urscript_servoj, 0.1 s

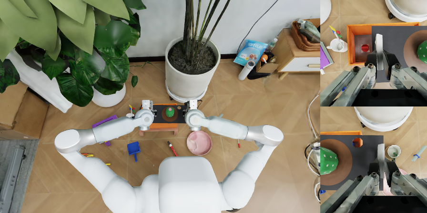R joints 11 45 -49 118 135 -17 85, 497 -131 413, 50 -4 -87, -5 -100 1, 10. L joints -36 -42 76 -116 -141 15 -62, 510 113 413, 49 -10 -86, -10 -99 6, 11. Camera 44 59 1506, 41 0 -91, -5 -100 -2
servoj([0.1932, 0.7794, -0.8593, 2.0594, 2.3590, -0.2962, 1.4803]) # right
rq_move(230) # right
servoj([-0.6228, -0.7268, 1.3292, -2.0245, -2.4672, 0.2570, -1.0793]) # left
rq_move(228) # left

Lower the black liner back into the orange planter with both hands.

servoj([0.2632, 0.8797, -0.9166, 1.9744, 2.3799, -0.2790, 1.4633]) # right
rq_move(255) # right
servoj([-0.6097, -0.6636, 1.3107, -1.9783, -2.4365, 0.3349, -1.0203]) # left
rq_move(255) # left
